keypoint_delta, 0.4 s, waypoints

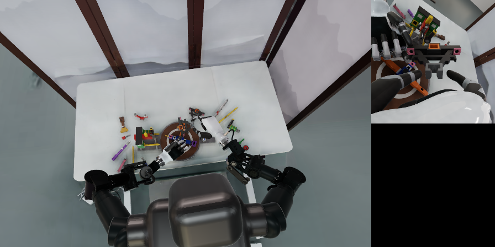R 21 1017 380, -87 48 12, -19 -54 82, 35, tips -31 128 185, -36 177 193, -34 130 137, -57 133 135, -75 133 133. L -31 1057 346, 41 -69 59, 31 72 62, 14, tips 46 132 180, 52 163 188, 48 129 136, 70 130 131, 89 132 128. Camera 1244, -1 93 36, 100 2 0

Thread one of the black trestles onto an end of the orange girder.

R498502502497493513503508488t501502499i501494499 L500500500496489491504509509t500500500i500500500r500500500
